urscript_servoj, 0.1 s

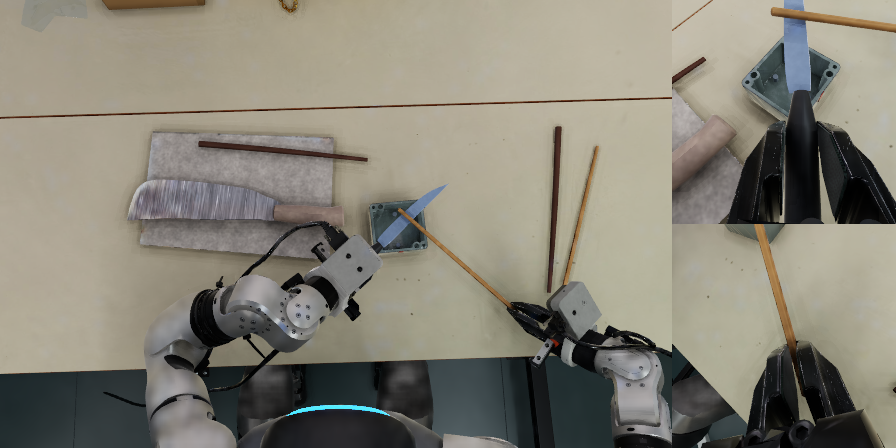R joints 36 -66 -18 -5 39 -5 57, 166 -254 46, 47 61 -64, 79 -62 -2, 6. L joints -47 28 -37 -34 -102 69 64, 237 -39 92, 50 -56 -66, -76 -65 -2, 20. Camera 148 4 850, 18 0 -98, -1 -100 0
servoj([0.6280, -1.1530, -0.3137, -0.0825, 0.6801, -0.0904, 0.9976]) # right
rq_move(237) # right
servoj([-0.8284, 0.4818, -0.6379, -0.5850, -1.7744, 1.2123, 1.1117]) # left
rq_move(192) # left

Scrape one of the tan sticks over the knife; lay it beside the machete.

servoj([0.6861, -1.1480, -0.3684, 0.0019, 0.6593, -0.1620, 1.0708]) # right
rq_move(247) # right
rq_move(255) # left
